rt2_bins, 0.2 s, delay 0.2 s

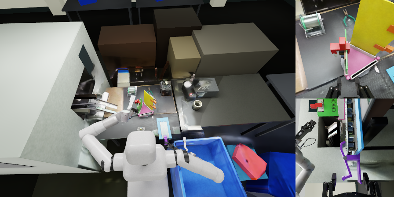R 184 -207 18, 56 83 -1, -1 -1 -100, 58. L 478 69 218, 62 -25 -74, -33 -94 4, 30. Camera -110 -30 1330, 53 -2 -85, -6 -100 -2

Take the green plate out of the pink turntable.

0 120 115 131 128 128 128 29 133 125 123 131 126 128 146
